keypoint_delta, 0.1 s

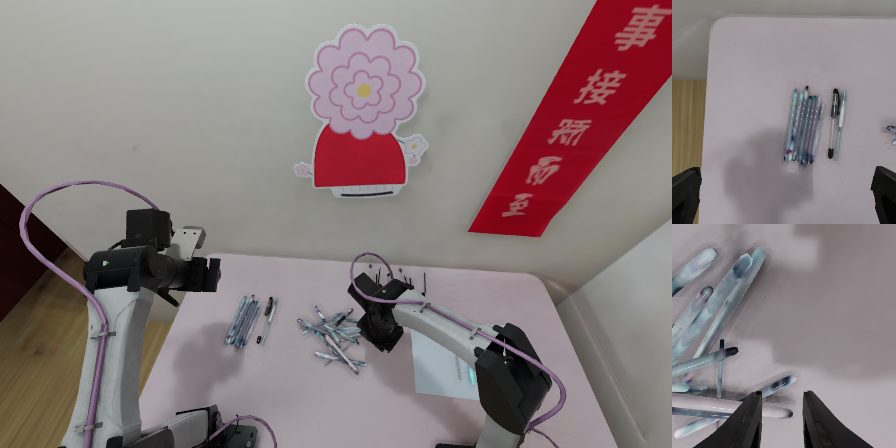R 129 811 279, -1 100 -2, 76 -1 -65, 21. L -295 585 343, 1 88 48, 100 1 -4, 90. Camera 896, 2 76 65, 100 -3 0

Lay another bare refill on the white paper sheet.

R469504502502500506502500493 L500500500
